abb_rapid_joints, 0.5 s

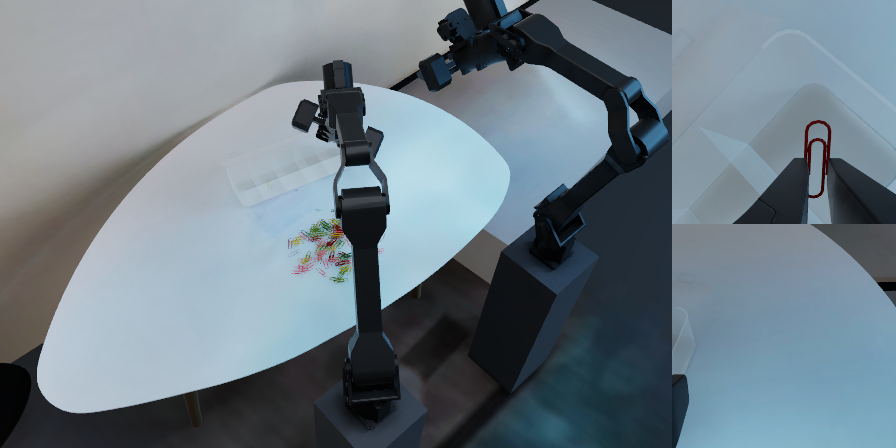R joints 0 71 73 -43 -1 0, 357 -249 263, 75 1 -66, 0 -100 -1, 86. L joints -35 130 113 -38 0 27, 473 -81 89, 46 -32 -83, -82 -51 -26, 5. Camera -321 611 1077, 48 -42 -77, -66 -75 0
T_ROB_R: MoveAbsJ [-0.1,70.9,73.0,-43.4,-0.7,0.3], vmax, fine, tool0;
T_ROB_R: g_MoveTo 85.7;
T_ROB_L: MoveAbsJ [-35.2,130.4,112.7,-38.0,-0.4,27.4], vmax, fine, tool0;
T_ROB_L: g_MoveTo 5.2;

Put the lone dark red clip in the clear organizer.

T_ROB_R: g_MoveTo 86.0;
T_ROB_L: MoveAbsJ [-35.3,130.9,113.5,-38.1,-0.4,26.9], vmax, fine, tool0;
T_ROB_L: g_MoveTo 17.6;
